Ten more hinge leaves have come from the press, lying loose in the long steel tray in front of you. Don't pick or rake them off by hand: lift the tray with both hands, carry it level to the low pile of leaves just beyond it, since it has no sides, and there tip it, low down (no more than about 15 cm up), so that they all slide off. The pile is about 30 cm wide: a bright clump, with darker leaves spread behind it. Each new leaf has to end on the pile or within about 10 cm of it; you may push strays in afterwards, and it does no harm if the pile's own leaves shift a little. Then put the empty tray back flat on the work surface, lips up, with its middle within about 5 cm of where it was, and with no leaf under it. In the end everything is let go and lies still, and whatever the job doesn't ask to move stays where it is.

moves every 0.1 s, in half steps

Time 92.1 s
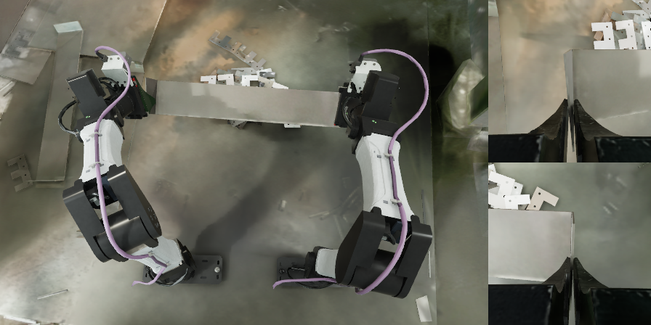C572 R560690352499569572600505496002 L437694361532557576594469484006

R496528408458494500498 L502540383461496491495
R495530404458494500498 L502542381461496491495
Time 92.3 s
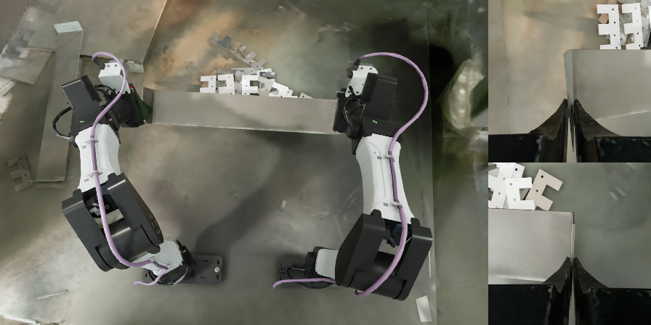C572 R559692348497574567600506497002 L435695355530562572594469488006

R495534400456494498498 L501546377459496492495
R492540390452494500498 L500550363455494492495
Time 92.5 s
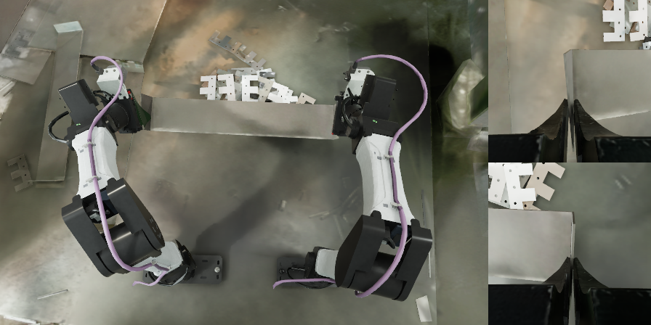C572 R558693345496578563600507499002 L434696350529566569595469491006

R497536400458496498498 L503546379461496491495
R499542396456496498498 L507552377459496492495
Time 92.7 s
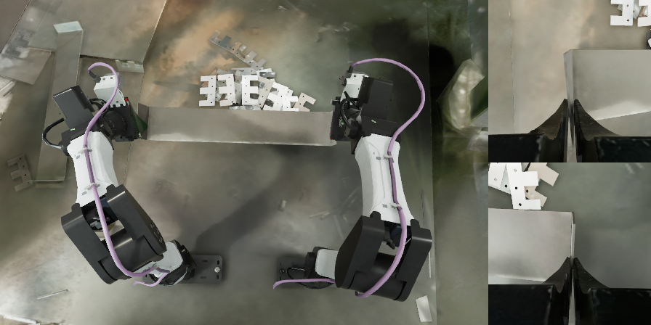C572 R556695342494581558600507500002 L432697344527571566595469494006

R498548390456496498498 L507556373459496490495
R497556380452496498498 L504562361455494490495
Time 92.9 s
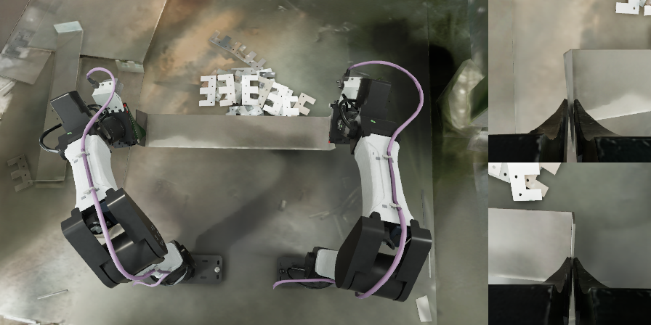C572 R555696339493584554600508502002 L431698340526574563595469497006

R500554388454498498498 L507558375459496492495
R502566383454498498498 L509566375459496492495
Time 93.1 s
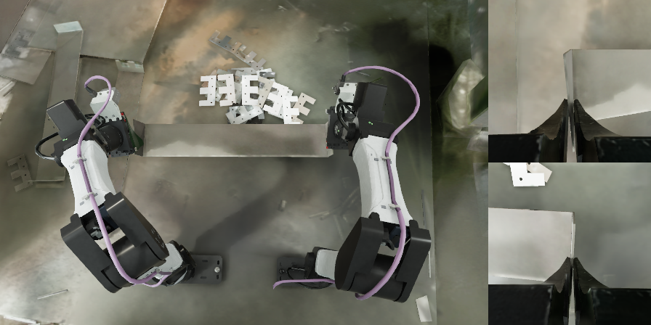C572 R553699335491586550600509503002 L430700334525577559595469500006

R501574379456500498498 L511572375459496492495
R501580375456500498498 L509578371459496492495
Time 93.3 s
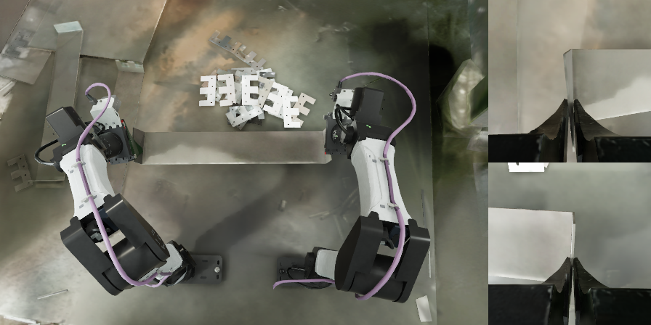C572 R552703331490589545599510504002 L429703329524580555595470502006

R504564389459500496498 L512566388465498491495
R508556405467500495498 L516560406473498490495
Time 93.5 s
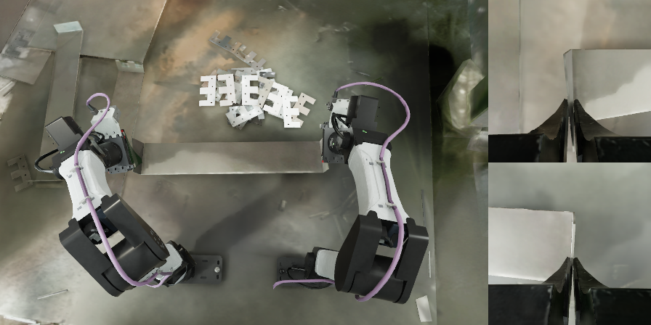C572 R551707327489591541599511504002 L428707324523583551595470504006

R511552415473502494498 L519558420479498490495
R512556415475502494498 L521562424479500490495
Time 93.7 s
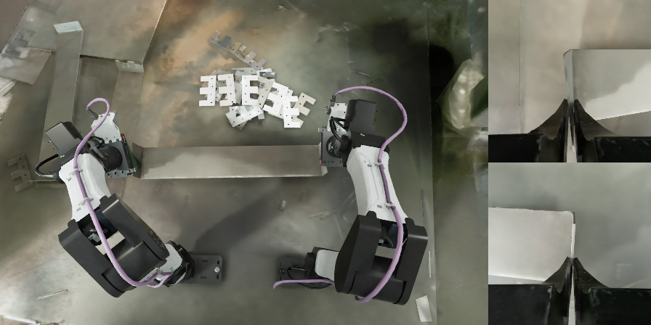C572 R551710325488591539599511504003 L427709321523583550595470505006

R513552421477504494498 L522560432481500490495
R516542428479504492498 L525552440483500489495
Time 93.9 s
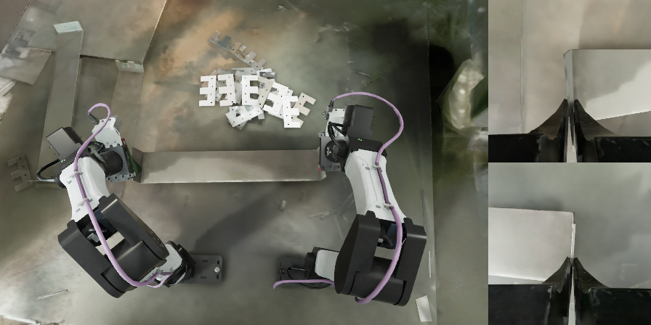C572 R550712323488591539599511504003 L427711319523584549596471505006

R516538434479504492498 L525550446485500487495
R517536438479504492498 L528550449485500487495
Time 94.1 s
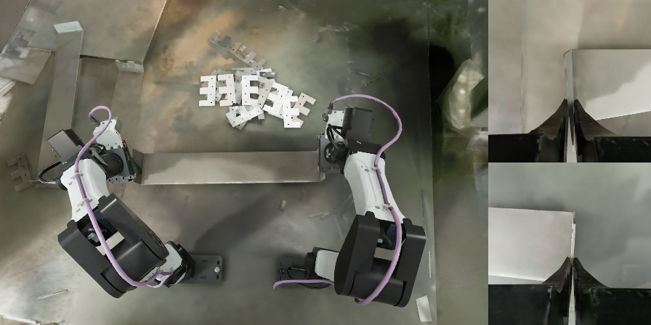C572 R550713323488591539599511504003 L427713319522584550596471505006

R519538438479504492498 L528550449485500487495
R519540438477504492498 L528552451485500487495
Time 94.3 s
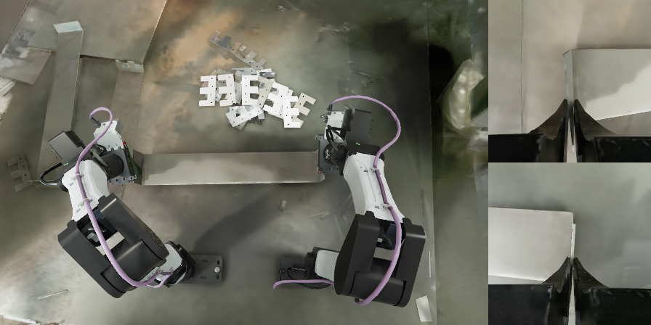C572 R550714323488591540599511505003 L426714319522584550596472505006

R518544436477504492498 L528554451483500485495
R518540436475504492498 L528550451483500485495
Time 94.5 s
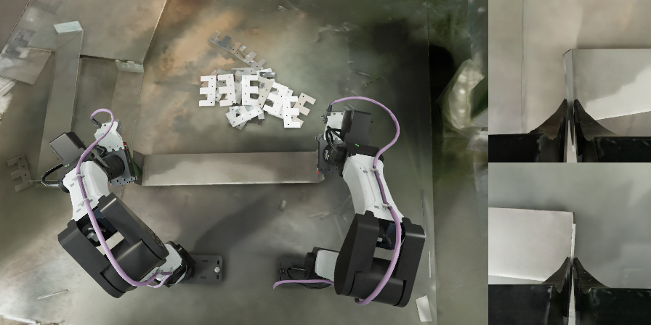C572 R550715323488591541599511505003 L426714319522584550596472504006

R518538436475504492498 L528548451483498485495
R519532438475504492498 L530544451482498483495
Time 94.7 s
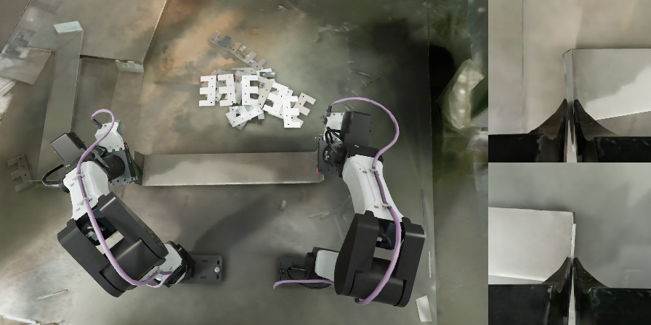C572 R550715323488591541599511505003 L426715319522584550596472504006

R518532436473504492498 L528542451482498483495
R518532436473504492498 L528540451482498483495
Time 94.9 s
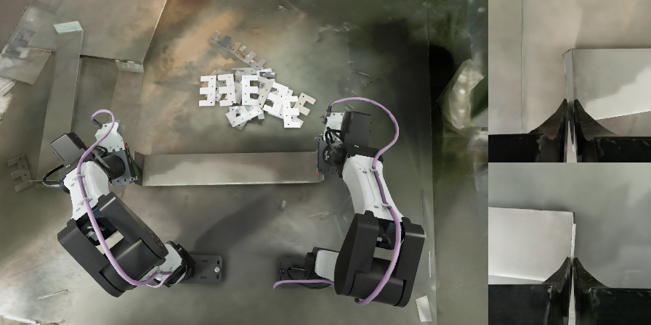C572 R550716323488591541599511505003 L426715318522584550596472504006

R518532436473504492498 L528540451482498483495
R519530438475506494498 L528536455483498485495
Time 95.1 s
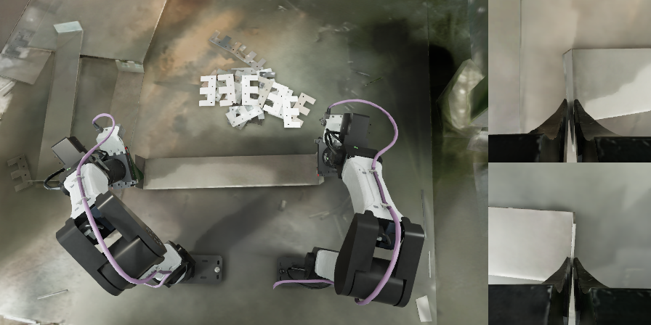C572 R550717321489591539599510505003 L427718316523584549596471505006

R517524446477506494498 L527522467487500487495
R514516457482506496498 L524512476489500489495
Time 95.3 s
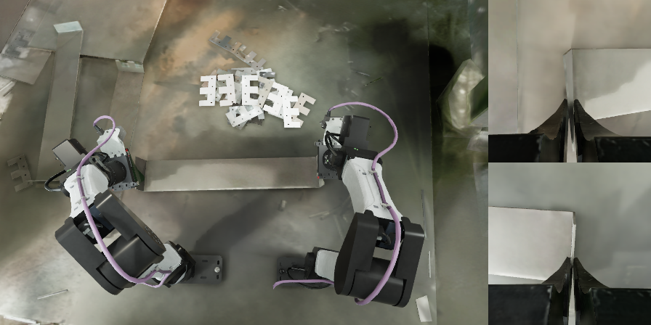C572 R551718320489592538599510505003 L427718316523585548595471505006

R513512461482506496498 L524512476489498489495
R513512463482506496498 L524512478489498489495
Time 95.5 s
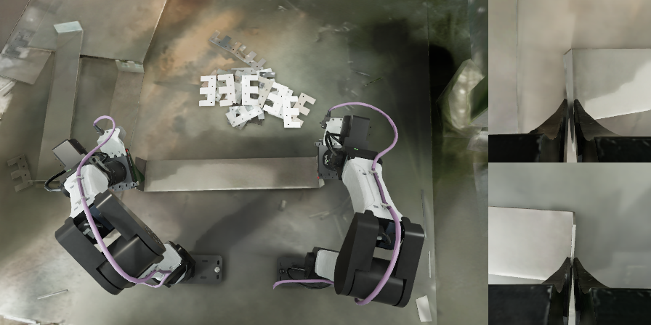C572 R551718320489592538599510505003 L427718316523584548595470505006

R513512463482504496498 L522512478489500491495
R513512463482504496498 L520510478489500491495
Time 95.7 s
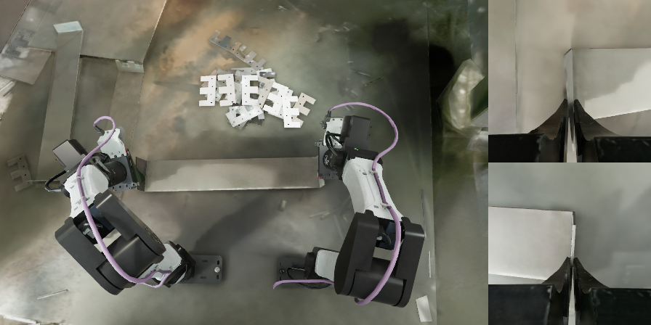C572 R551718320489592538599510505003 L427719315524584548595470505006

R511512463482504496498 L520510480489498491495
R511512463482504496498 L517508482489498493495
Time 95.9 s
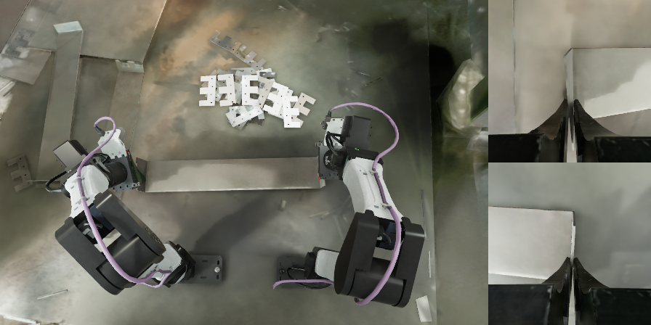C572 R551718319490592537599509505003 L428719315524584548595469506006

R509512465484504495498 L515508485492500495495
R505510467484504497498 L511506487493500495495
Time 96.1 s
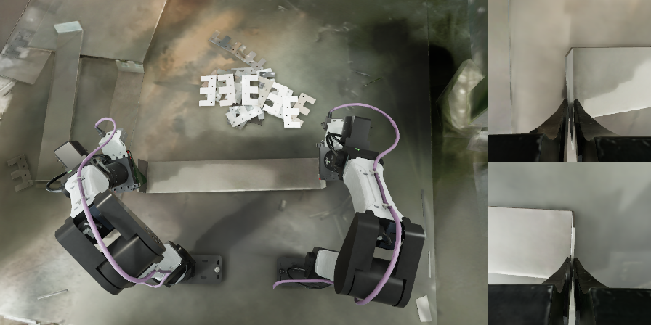C572 R552718318491593536600508504002 L428719314525585547595468506006

R504510472486504499498 L507504491494500497495
R500508476488504501498 L505504493
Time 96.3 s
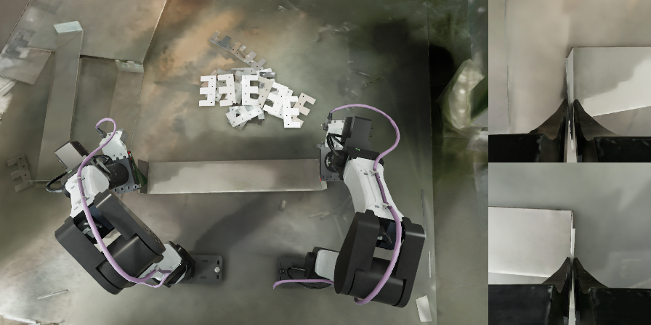C572 R553719318491593535600508504002 L429719314526585546594468506006

R498506482492502501498 L504502496
R499506484492502501498 L504502496
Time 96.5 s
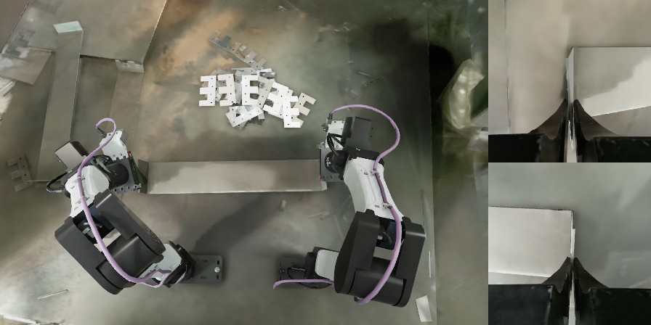C572 R553719317491594534600508503002 L429719314526585546594468506006

R499504486494502501498 L504502498
R497504488494502501498 L504502498
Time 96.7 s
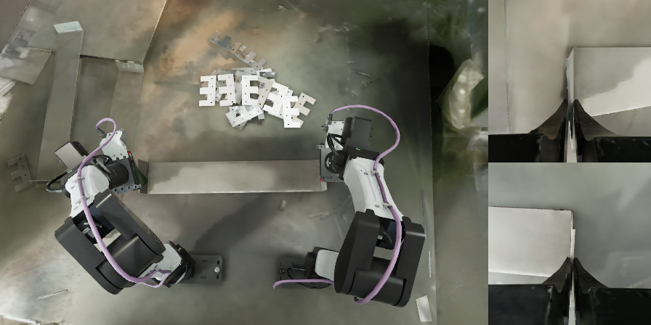C572 R553719317492594534600508503002 L429719314526585546594468506006

R497504488 L504502498
R497504490 L504502498
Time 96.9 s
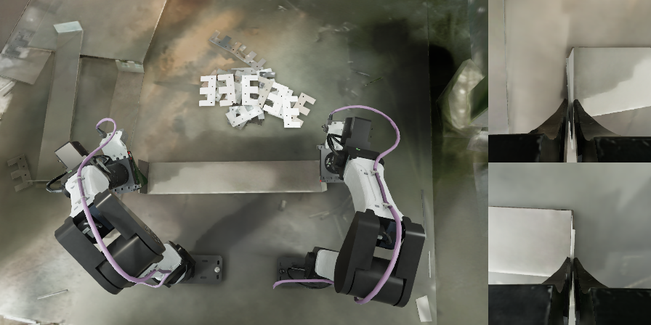C572 R553719317492594533600508503002 L429719314526585546594468506006

R497502492
R497502492 L504502498
R497502492
R497502492
R497502492
R497502492
R497502492
R497502492
R497502494
R497502494
R497502494496500500534 L500502498498498500531
R497502494496500500534 L500502498498498500531
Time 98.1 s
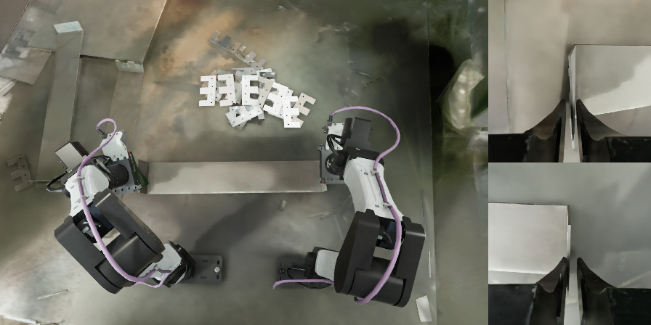C572 R555720314496596529600504502022 L429720313526586544594467508023

R492500503500500504524 L500498500502500500524
R478498524511500513500 L497494506506500501500
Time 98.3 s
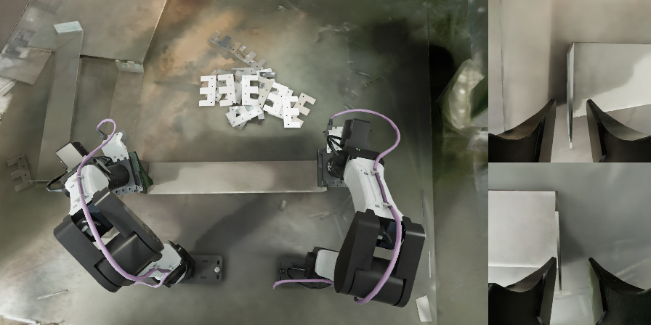C572 R556720312499597526600501502035 L430720312527586543594466509034

R475496530514500517500 L497494506506502503500
R472496529514498517500 L497494508506502503500
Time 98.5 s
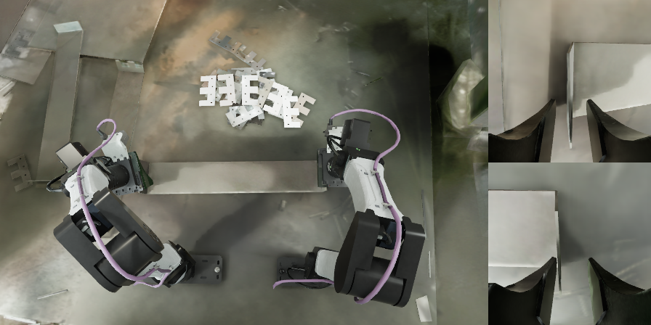C572 R556720312499597526600501502035 L430720312527586543594466509034

R474496526513498515500 L497494508506502503500
R478476522511500515506 L490476503506502503507
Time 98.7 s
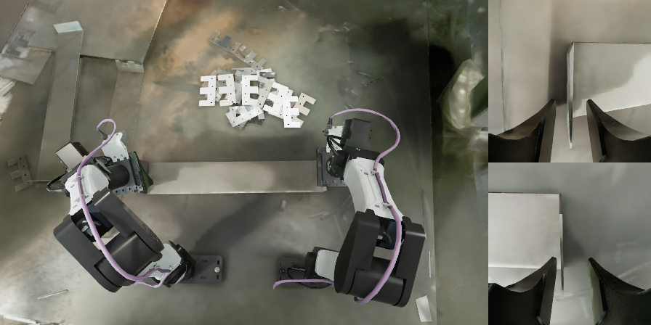C572 R555720313497596527600503502036 L430720312527586543594466509036

R483456514509500511506 L482456500506502503507
R492418501507500509515 L471418493506502503516
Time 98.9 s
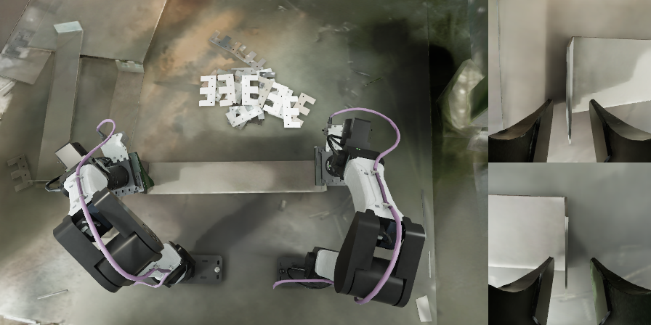C572 R554718313495596528600505502043 L430719310528587540593465510043

R498380496508500505512 L457384492510502505512
R499372490507500505514 L454372500515504507514
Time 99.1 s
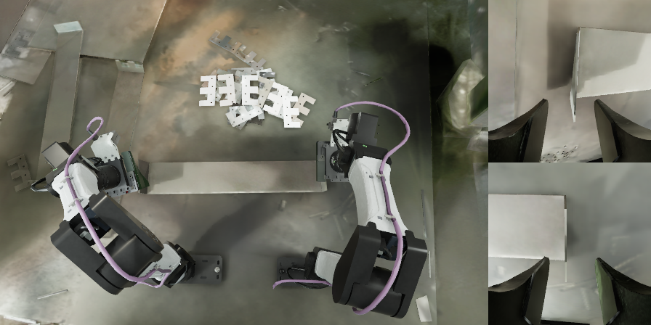C572 R555709315495594532600504501053 L425713309527588540593466512054

R496388478501498506508 L466378497515506507507
R491434469495498507505 L490416497512508503505
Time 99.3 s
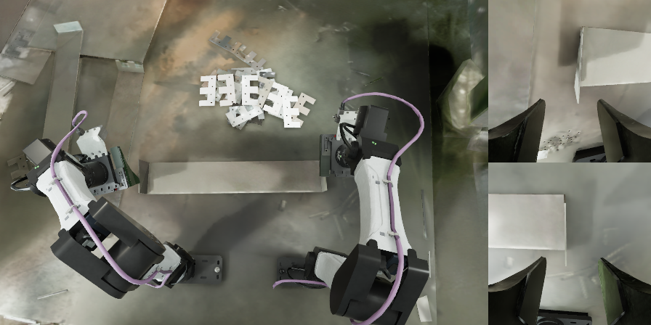C572 R556702315496594534600505500059 L422706309526588541594467512059

R489466469493496507500 L502446500512508501500
R488480475494494505500 L505462506514506503500
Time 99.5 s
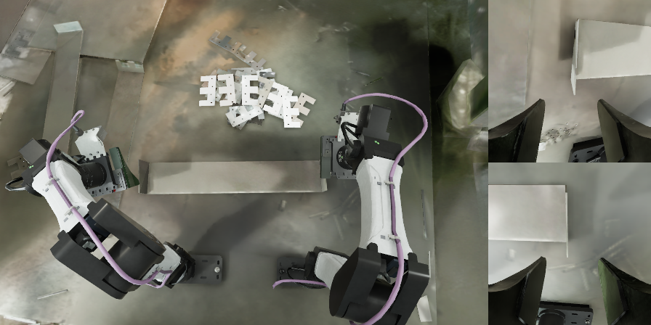C572 R556701314495595532600505500059 L423704307528588539593466512060

R491480487498494504500 L497464514517506507500
R493478495502496504500 L494464519519504508500
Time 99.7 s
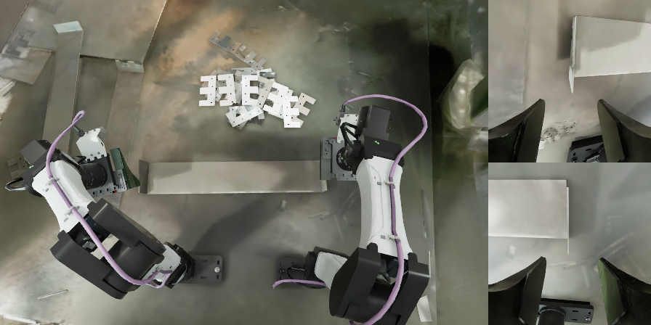C572 R555701312494595530600506500059 L423704306529588538593465511060

R494478499504496504500 L492464519519504508500
R496480500504496502500 L492466519517502507500
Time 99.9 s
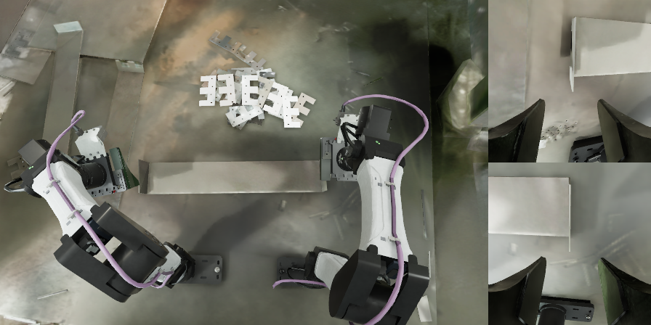C572 R555700312493595530600507501059 L423702307526588540594467510060

R496484502 L494476519514502503500
R498492500 L499488514510502499500
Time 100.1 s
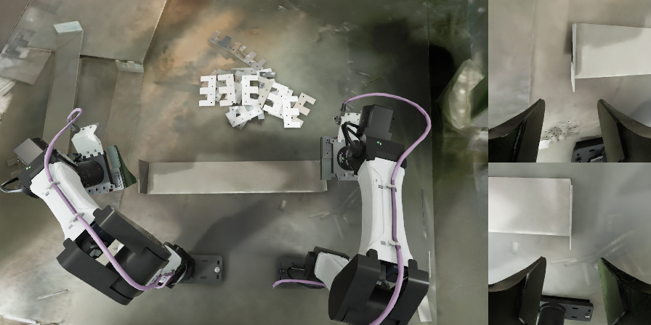C572 R555698312493595531600507502059 L422700308525587543594468508060

L503496508506502497500
L503498506
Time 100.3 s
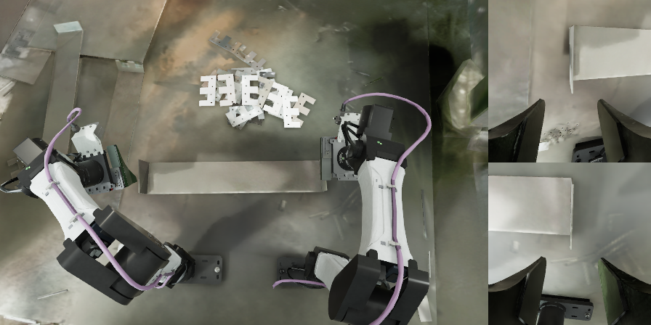C572 R554698312492595531600507502059 L422700309526586544594467507060

hold
hold
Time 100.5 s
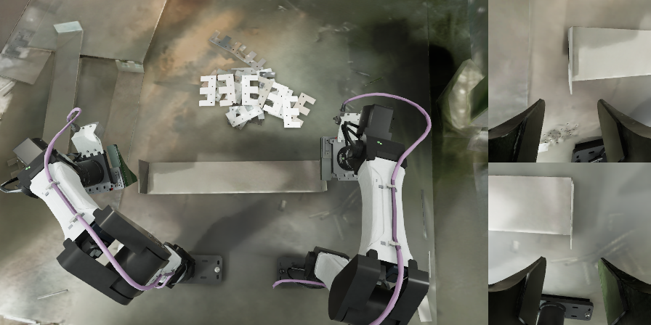C572 R554698312492595531600507502059 L423700309527585544594467507060

hold
hold
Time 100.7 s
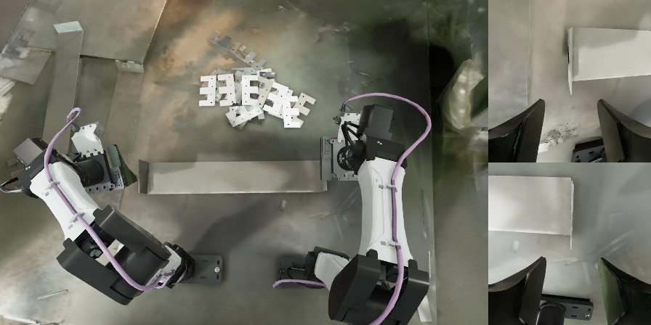C572 R554698312492595531600507502059 L423700309527585545594467507060

hold
hold
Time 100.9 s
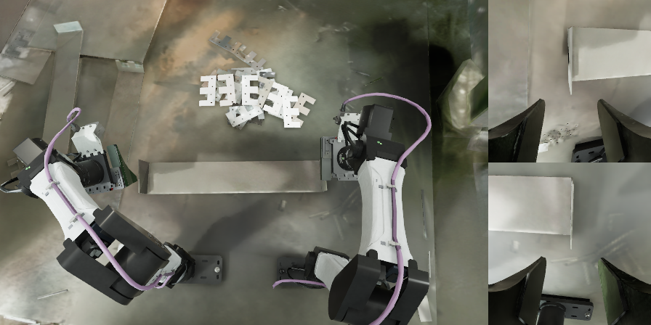C572 R554698312492595531600507502059 L423700309527585545594467507060

hold
hold
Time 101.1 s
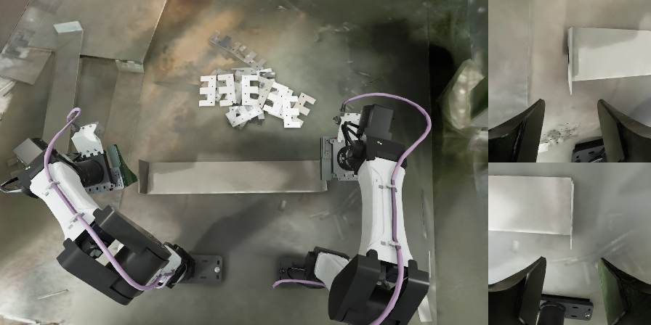C572 R554698312492595531600507502059 L423700309527585545594467507060

hold
hold
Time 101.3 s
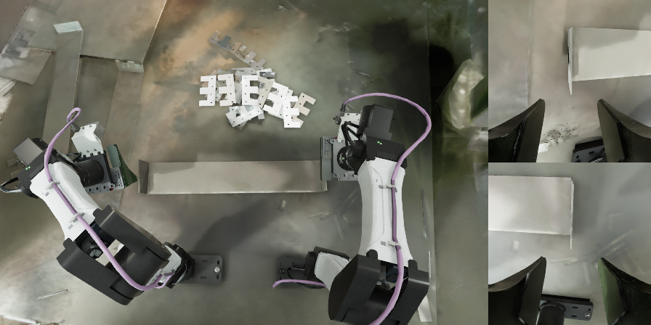C572 R554698312492595531600507502059 L423700309527585545594467507060

hold
hold
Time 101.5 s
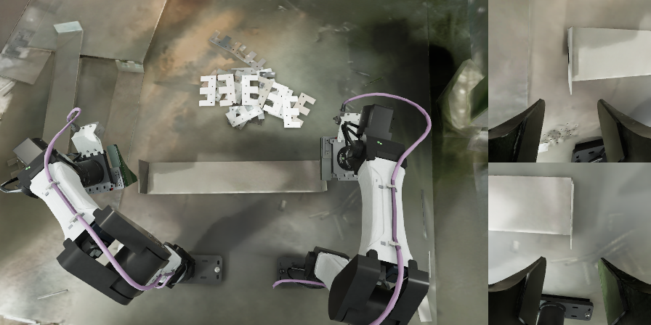C572 R554698312492595531600507502059 L423700309527585545594467507060

hold
hold
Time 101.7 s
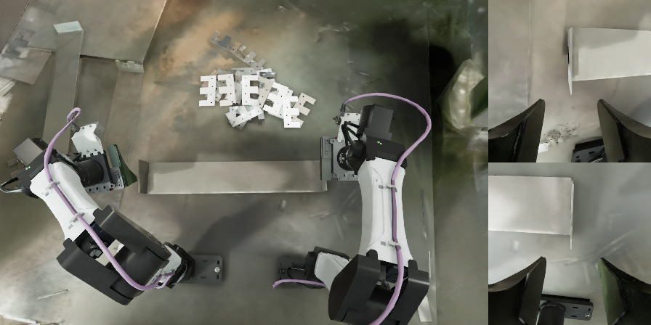C572 R554698312492595531600507502059 L423700309527585545594467507060

done
